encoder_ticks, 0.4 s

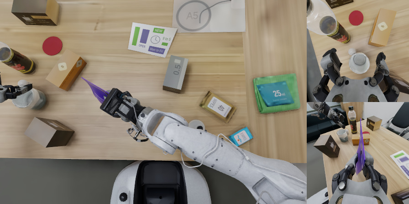R joints -39 -70 17 -93 -41 8 16, 444 172 208, 49 84 -25, 86 -51 -5, 6. L joints 15 -13 3 -73 8 -17 -21, 509 527 154, 64 -14 -76, -27 -96 -5, 107. Camera 314 -8 866, 17 4 -98, 1 -100 -4
1608,1248,2238,994,1578,2136,2233,6,2213,1896,2081,1212,2138,1852,1807,107

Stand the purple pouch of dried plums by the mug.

1598,1125,2201,1091,1548,2171,2220,0,2213,1896,2081,1212,2138,1852,1807,108
